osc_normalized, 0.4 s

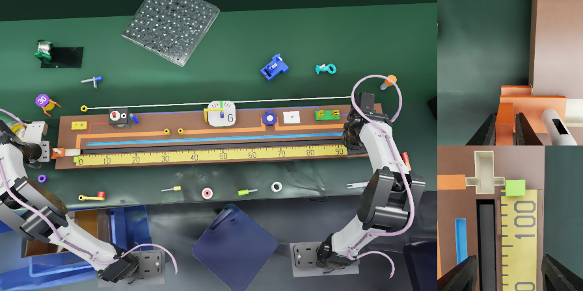R 348 -445 74, 0 -34 -94, -100 1 -1, 48. L 377 594 53, 25 1 -97, 0 -100 -1, 12. Camera 81 24 1084, 27 -1 -96, -5 -100 0

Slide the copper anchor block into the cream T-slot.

[0.000, 0.000, 0.000, 0.000, 0.000, 0.000, -0.06, -0.026, -0.007, 0.046, -0.013, 0.003, -0.002, 0.41]
